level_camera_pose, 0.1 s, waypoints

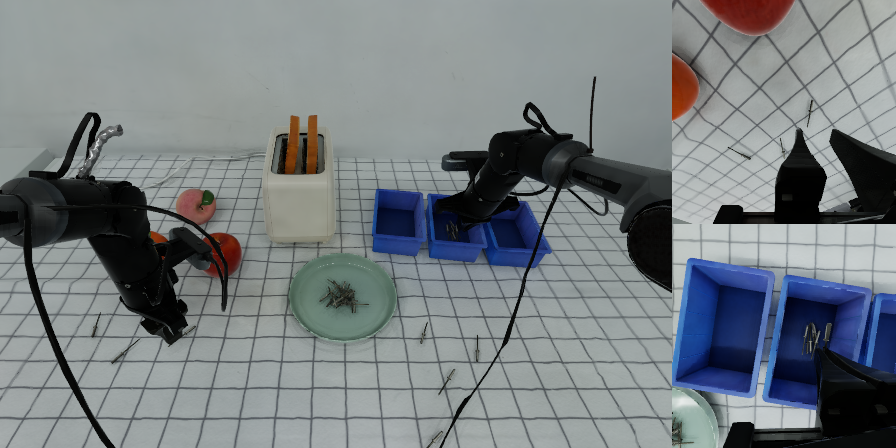R 255 462 517, -2 94 34, 100 0 8, 1. L -240 465 288, -1 100 -4, 76 -2 -65, 38. Camera 513, 1 67 74, 100 -2 0
R564616379498594534600500508001 L440616322499600496576498435038

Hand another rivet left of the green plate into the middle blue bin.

R564615379497594535600500507000 L440617322499600497576499435038
